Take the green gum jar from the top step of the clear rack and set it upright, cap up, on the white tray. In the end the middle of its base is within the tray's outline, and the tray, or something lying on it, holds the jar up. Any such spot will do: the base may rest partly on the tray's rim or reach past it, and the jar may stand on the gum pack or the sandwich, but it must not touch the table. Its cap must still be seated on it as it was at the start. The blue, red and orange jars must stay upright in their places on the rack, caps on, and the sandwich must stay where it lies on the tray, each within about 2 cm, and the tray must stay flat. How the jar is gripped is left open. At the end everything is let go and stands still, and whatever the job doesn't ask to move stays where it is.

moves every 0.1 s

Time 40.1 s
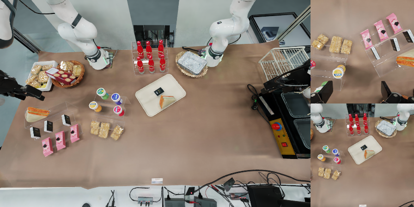C568 R356626305497600498400497503088e360565426

R507504506
R514508511
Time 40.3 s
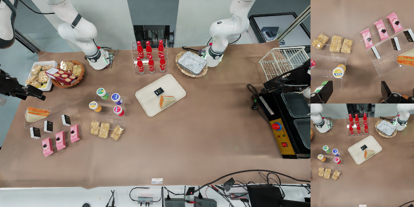C568 R357627307497600499400497503088e360565427

R526514521
R532518527
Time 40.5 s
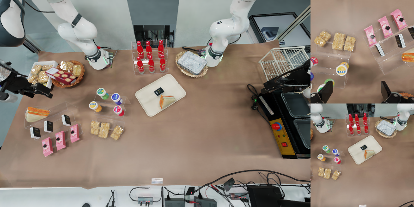C568 R361629310497600499400497503088e360565430

R537523533500500499500
R538525533
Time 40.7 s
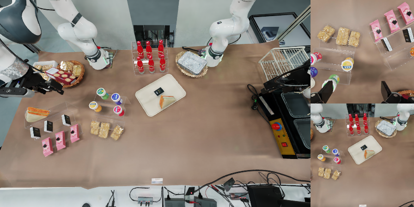C568 R369634317497600499400497503088e361564437

R537527532
R537528532500501499500
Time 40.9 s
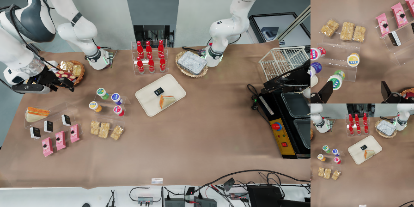C568 R379641325497600500400498503088e362563444

R537531531
R535532529500500498500
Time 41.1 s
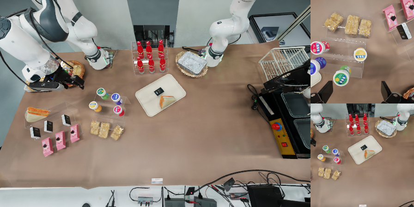C568 R385646330498600500400498503088e362563447

R533536528
R531539527
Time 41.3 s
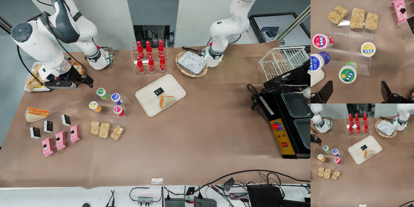C568 R393654337499600501400499503088e362563450

R523538519
R517536513
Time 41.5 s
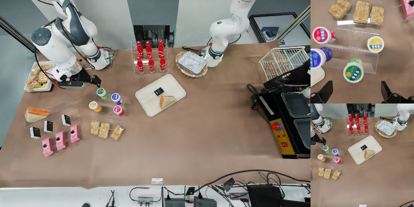C568 R398662342499600500400499503088e362563452

R507526505
R504519502
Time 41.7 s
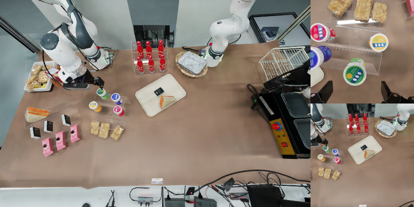C568 R400669343499600500400499503088e363563451

R502508500
R501502500
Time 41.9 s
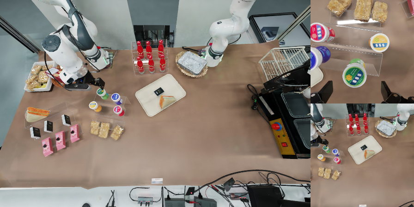C568 R400671343499600500400499503088e363563450

hold
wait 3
R503509502
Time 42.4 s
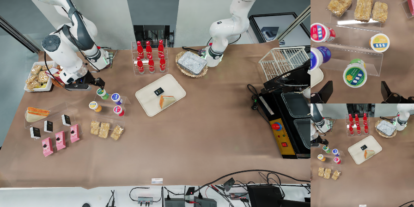C568 R400671343499600500400499503088e363563450

R505519503
R505531502500500499500
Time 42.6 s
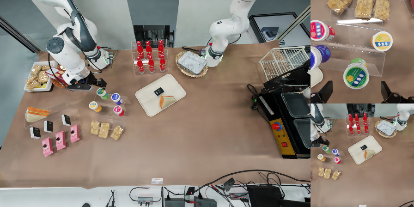C568 R401676344499600500400499503088e363563449

R503535500
R501529500
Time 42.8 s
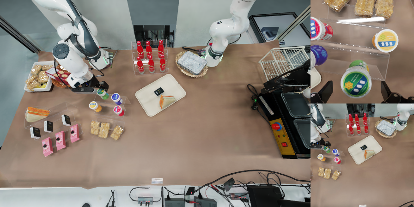C568 R402681344500600500400500503088e364563446

R501521500
R501511499500500499460
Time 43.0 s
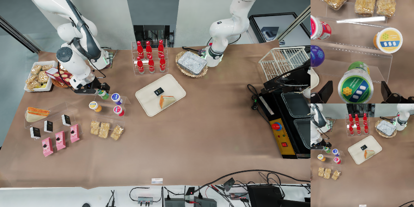C568 R402686344500600500400500503087e365563443

R500506499500500500460
R500503499500500500460
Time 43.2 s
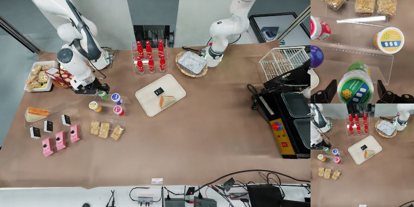C568 R402687344501600501400501503072e365563443

R500500499500500500460
R500500499500500500460
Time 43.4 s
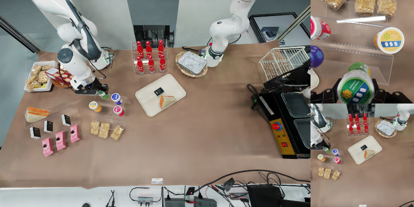C568 R402687344501600500400501503056e365563443

R499500499500500500460
R499501500500500500460
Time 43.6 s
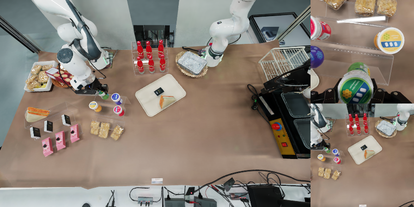C568 R402687344501600500400501503054e365563443

R499501500500500500460
R499492501500500500460
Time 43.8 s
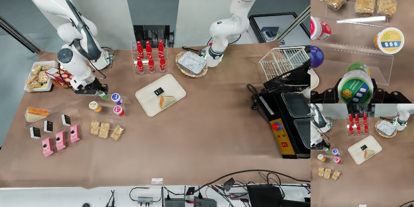C568 R402687344501600500400501503054e365563443

R499484502
R504470512
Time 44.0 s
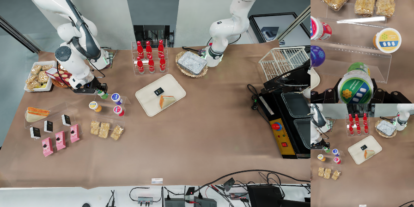C568 R402683345501600500400501504054e364563446

R510463521
R531475531
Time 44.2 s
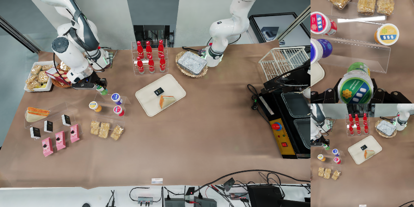C568 R405676350501600500400501503054e363564452

R547490535
R559510530
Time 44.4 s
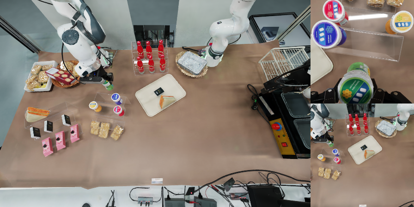C568 R417675358501600500400501503054e363564455

R558514521
R559521512
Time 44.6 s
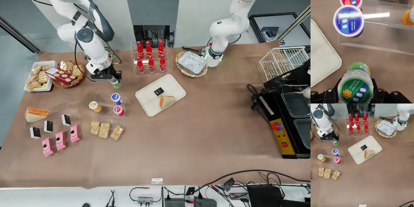C568 R429679362501600500400501503054e366564452

R560524509500500501490
R558528505
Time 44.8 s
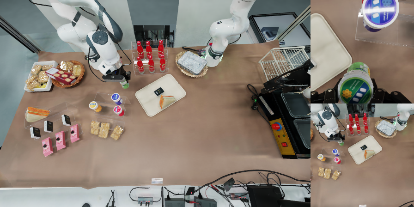C568 R439683364500600501400500503054e369564446

R556530503
R552536499
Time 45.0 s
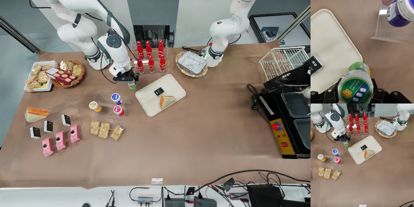C568 R453692365500600501400500503054e375566433

R550540496
R539544494
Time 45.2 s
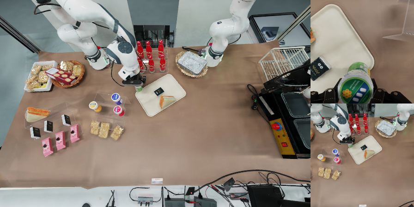C568 R463701365500600501400500503054e380570422

R528544492
R513537493
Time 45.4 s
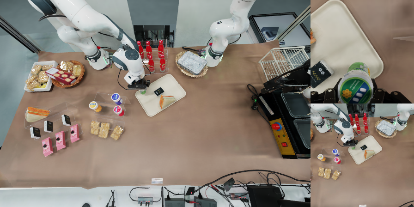C568 R467709364500600501400500503054e384574414

R508531495
R503521497
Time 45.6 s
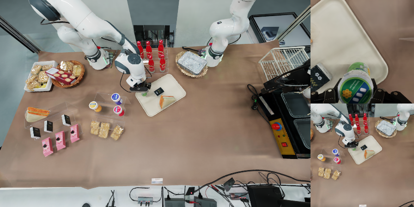C568 R469717363500600501400500503054e387577409

R502515498
R501506499
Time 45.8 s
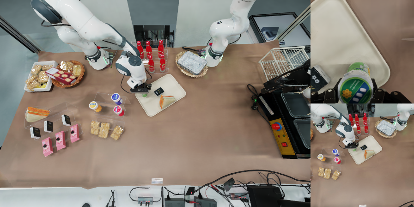C568 R469719363500600501400500503054e388579407

hold
R501498499
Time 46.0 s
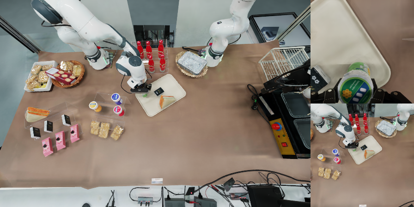C568 R469720363500600501400500503054e388579407

R500498499
hold
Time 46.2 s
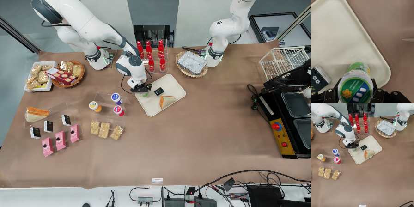C568 R469720363500600500400500503054e388579407

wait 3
R500503500
R500506500
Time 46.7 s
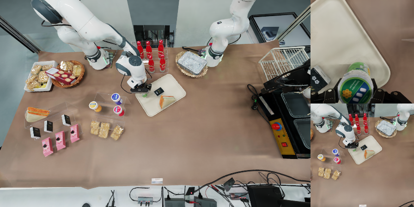C568 R469720363499600500400499503054e388579407

R501507500
R502507499
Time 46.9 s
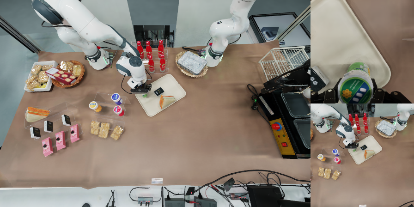C568 R469721363499600500400499503054e389579406

R501507499
R502506499
